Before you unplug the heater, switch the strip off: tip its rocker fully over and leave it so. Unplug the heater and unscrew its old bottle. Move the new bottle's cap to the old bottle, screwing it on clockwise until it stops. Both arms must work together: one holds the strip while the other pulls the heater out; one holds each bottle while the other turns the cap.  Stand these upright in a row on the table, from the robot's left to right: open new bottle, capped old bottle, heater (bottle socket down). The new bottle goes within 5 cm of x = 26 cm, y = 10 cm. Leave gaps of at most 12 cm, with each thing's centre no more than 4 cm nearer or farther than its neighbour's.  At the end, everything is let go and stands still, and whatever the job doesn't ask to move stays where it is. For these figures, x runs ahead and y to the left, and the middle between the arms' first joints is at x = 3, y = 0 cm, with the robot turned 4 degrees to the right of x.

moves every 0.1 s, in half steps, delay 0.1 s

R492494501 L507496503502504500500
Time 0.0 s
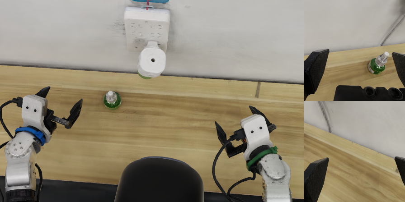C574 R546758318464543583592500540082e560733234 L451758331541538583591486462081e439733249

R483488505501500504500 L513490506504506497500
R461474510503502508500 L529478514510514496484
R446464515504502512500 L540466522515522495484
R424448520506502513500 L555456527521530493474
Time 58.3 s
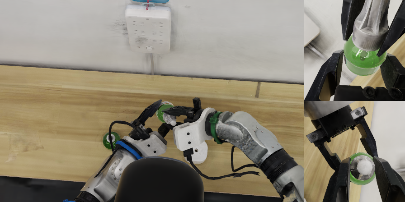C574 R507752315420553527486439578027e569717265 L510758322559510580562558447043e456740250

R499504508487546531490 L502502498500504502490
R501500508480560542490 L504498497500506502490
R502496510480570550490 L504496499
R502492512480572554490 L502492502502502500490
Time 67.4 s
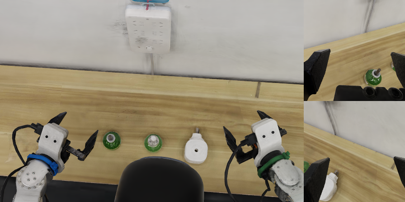C574 R549749313462544581591503541079e580708236 L462752313545543578587498451078e438727231

L491488506504498501500
L490488504
L491488506507498503500
L495488505
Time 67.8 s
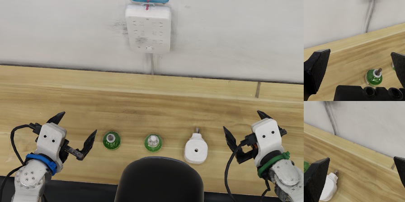C574 R549749313462544581591503541079e580708236 L461752313545543578587498451078e438727231

L498492502
hold
hold
hold
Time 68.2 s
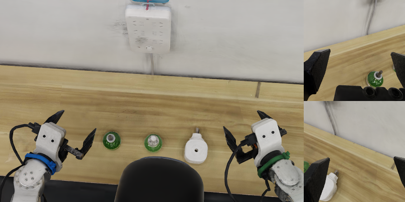C574 R549749313462544581591503541079e580708236 L461751313545541579587499451078e438727231

hold
hold
hold
hold
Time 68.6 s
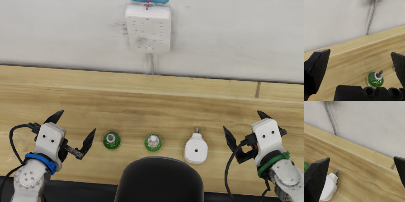C574 R549749313462544581591503541079e580708236 L461751313545541579587500451078e438727231

hold
hold
hold
hold
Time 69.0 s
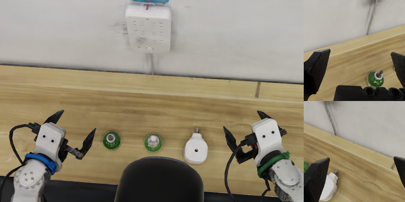C574 R549749313462544581591503541079e580708236 L461751313545541579587500451078e438727231

hold
hold
hold
hold
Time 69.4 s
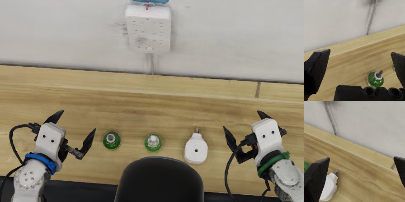C574 R549749313462544581591503541079e580708236 L461751313545541579587500451078e438727231

done
